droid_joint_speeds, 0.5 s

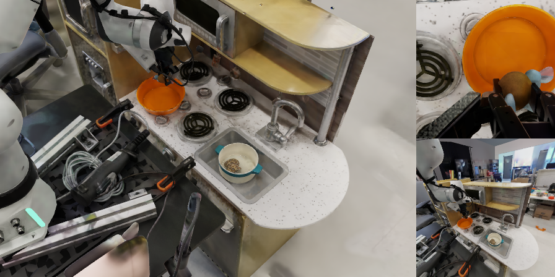R joints 14 50 9 -111 -15 163 32, 544 256 198, 3 7 -100, 0 100 7, 32. Camera 7 -624 1136, 40 49 -77, 78 -63 0

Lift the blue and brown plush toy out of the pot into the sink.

[0.03, 0.25, -0.06, 0.13, -0.02, 0.12, 0.00, 0.99]
